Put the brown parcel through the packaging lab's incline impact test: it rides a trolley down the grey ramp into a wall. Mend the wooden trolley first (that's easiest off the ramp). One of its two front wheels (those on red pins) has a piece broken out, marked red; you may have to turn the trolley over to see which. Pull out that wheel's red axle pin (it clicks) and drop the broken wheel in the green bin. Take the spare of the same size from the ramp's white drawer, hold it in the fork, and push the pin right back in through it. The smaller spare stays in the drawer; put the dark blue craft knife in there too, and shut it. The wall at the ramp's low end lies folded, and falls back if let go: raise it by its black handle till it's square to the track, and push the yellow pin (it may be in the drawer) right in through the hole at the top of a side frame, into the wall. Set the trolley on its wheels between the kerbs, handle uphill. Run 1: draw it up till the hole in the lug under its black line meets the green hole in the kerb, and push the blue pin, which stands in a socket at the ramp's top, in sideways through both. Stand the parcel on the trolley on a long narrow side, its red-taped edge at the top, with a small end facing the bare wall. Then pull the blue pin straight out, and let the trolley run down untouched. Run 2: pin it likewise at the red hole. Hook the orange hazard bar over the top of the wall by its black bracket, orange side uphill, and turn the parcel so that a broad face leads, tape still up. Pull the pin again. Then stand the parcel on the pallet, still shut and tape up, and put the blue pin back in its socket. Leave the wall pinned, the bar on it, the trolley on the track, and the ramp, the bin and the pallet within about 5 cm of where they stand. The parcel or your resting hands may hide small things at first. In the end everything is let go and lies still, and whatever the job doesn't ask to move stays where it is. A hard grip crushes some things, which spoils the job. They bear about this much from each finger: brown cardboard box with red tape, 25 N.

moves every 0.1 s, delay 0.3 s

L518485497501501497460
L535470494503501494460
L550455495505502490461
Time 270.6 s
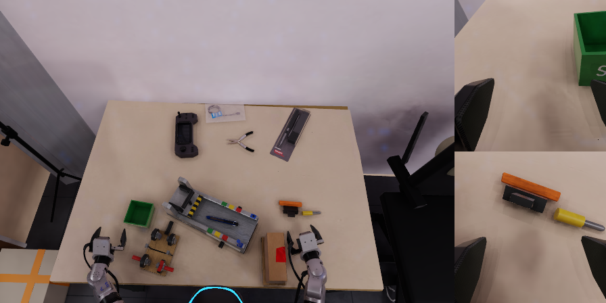C561 R567767315488541590596483521082e559745231 L395765315497529596598517498082e428740238

L553449498507502490480
L548460496504503490492
L544471494502503490500
L537479494500503490500
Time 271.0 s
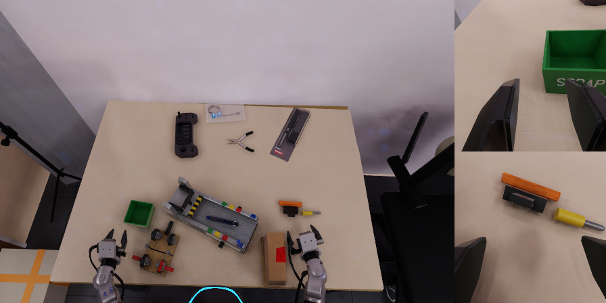C561 R567767315488541590596483521082e559745231 L407757312500528596599511497036e430742229

L538486493498504489500
L539491493497505488500
L538495492496505488500
L539498492495506488500
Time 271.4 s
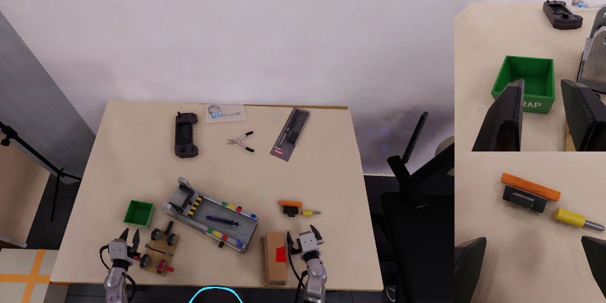C561 R567767315488541590596483521082e559745231 L422747310507526596600500493032e431743224

L540500492494506487500
L540501492494506487500
L542501492494507487500
L543502491494508487500
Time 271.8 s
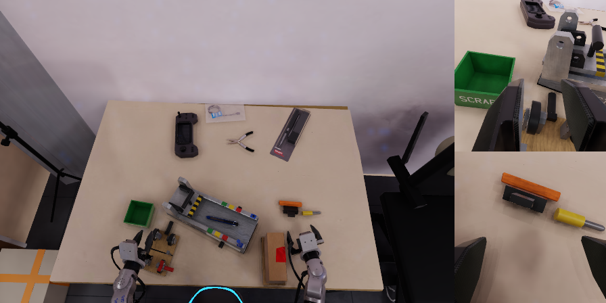C561 R567767315488541590596483521082e559745231 L435745308516529594598486487032e433744223

L543503491494508487500
L543507491493509487500
L544509491492509487500
L541510492493509488500
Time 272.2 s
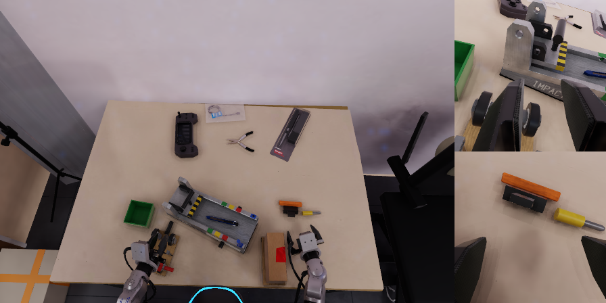C561 R567767315488541590596483521082e559745231 L448745305527532591594471482032e436746224

L541514492492510488500e508504500
L541518492492510488500e508503499
L538518492492510489500
L536521493491509489500
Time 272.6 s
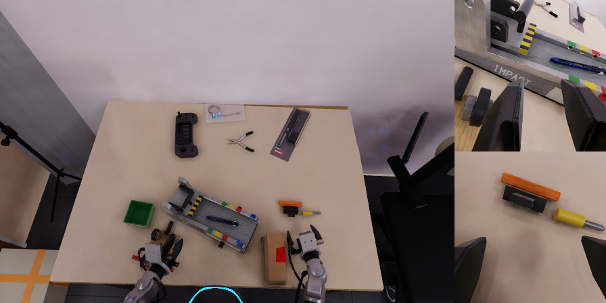C561 R567767315488541590596483521082e559745231 L462748303540534585587457477032e440749225

L533524493491509491500
L533525494492509491500
L523517495495507494500
L520514496495506495500
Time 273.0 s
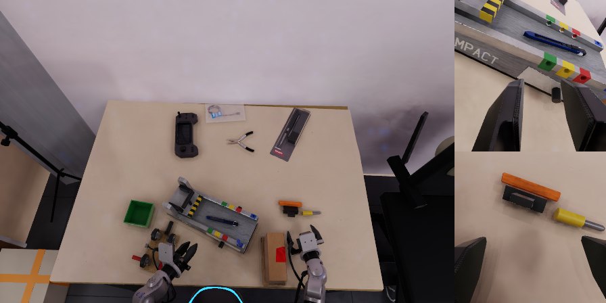C561 R567767315488541590596483521082e559745231 L474754300553536577579445472032e443750225

L518512496496506495500
L518512496496506494500
L516510497496505495500
L515508497497504496500
